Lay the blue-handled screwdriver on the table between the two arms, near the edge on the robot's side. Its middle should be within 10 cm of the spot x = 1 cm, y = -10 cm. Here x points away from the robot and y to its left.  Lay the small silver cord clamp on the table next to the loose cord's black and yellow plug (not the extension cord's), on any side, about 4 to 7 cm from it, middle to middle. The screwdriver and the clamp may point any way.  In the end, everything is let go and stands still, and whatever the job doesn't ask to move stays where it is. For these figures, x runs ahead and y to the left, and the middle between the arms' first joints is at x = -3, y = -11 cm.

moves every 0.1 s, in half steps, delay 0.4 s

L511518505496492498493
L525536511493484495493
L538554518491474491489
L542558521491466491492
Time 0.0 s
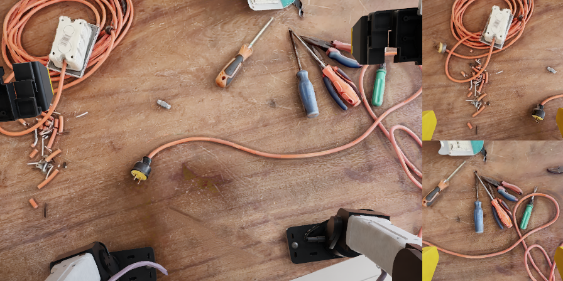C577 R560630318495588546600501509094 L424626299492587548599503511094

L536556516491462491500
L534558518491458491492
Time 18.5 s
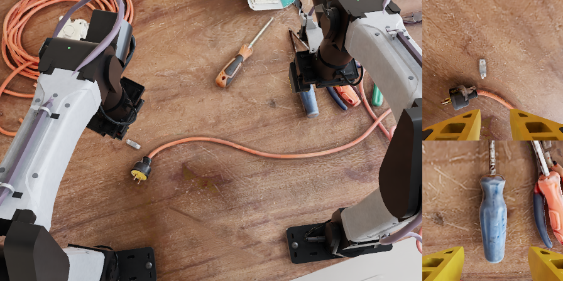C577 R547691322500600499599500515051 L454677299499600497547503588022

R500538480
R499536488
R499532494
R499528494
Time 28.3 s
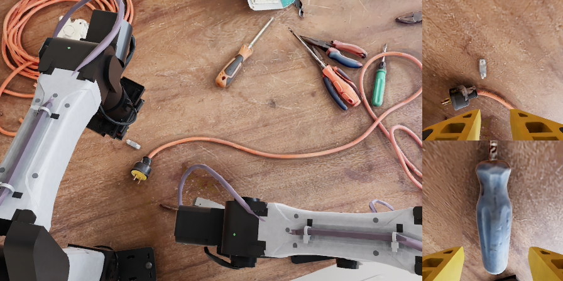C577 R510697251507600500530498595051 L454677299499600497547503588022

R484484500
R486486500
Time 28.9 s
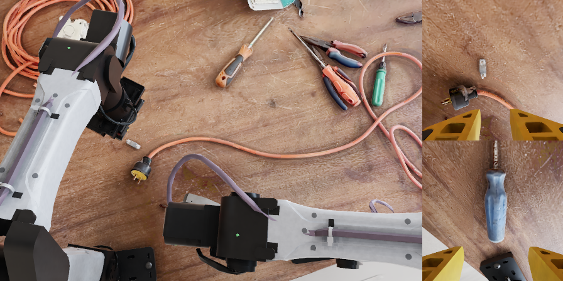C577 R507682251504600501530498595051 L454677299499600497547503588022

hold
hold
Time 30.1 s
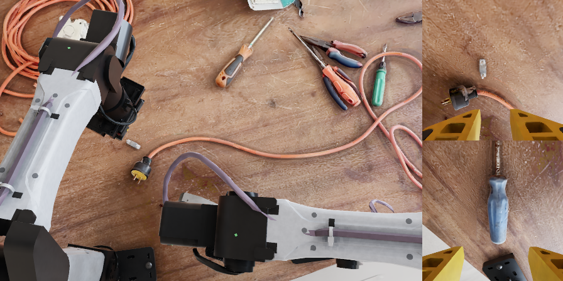C577 R505680251502600500531499595051 L454677299499600497547503588022

hold
hold
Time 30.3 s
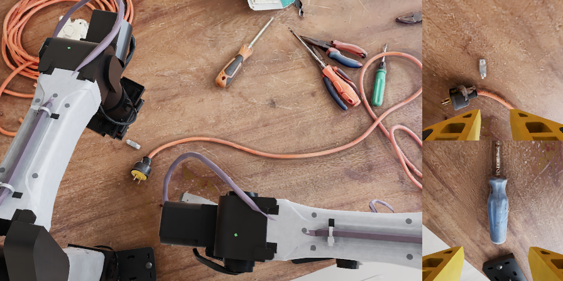C577 R505680251502600500531499595051 L454677299499600497547503588022

hold
hold
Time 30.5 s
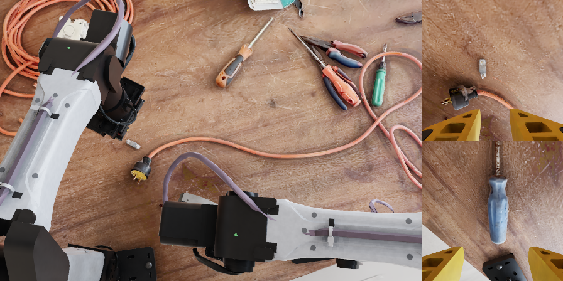C577 R505680251502600500531499595051 L454677299499600497547503588022

hold
hold
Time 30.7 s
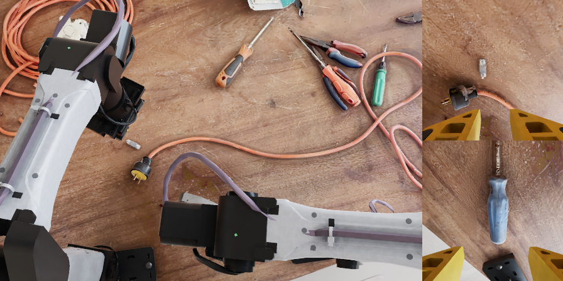C577 R505680251502600500531499595051 L454677299499600497547503588022

done
